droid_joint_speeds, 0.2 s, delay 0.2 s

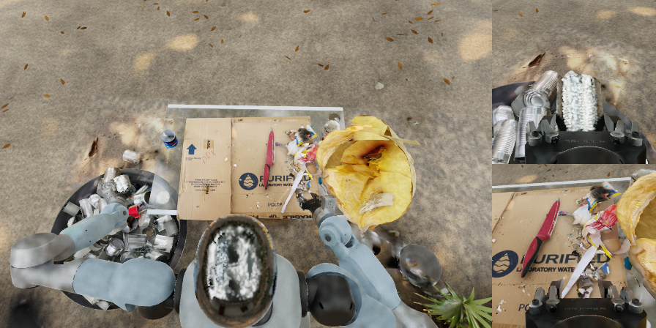R joints -89 39 34 139 77 -41 39, 383 -236 569, 68 16 -72, 11 -99 -12, 53. L joints -4 -11 84 -87 -111 -13 -22, 460 594 409, 65 29 -70, 42 -91 0, 72. Camera -26 -28 1692, 43 3 -90, 2 -100 -2

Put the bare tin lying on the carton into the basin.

[1.01, 0.24, -0.75, -0.29, 0.75, 0.02, 0.83, 0.50, 0.27, -0.36, 0.02, 0.51, -0.21, -0.17, 0.25, 0.70]
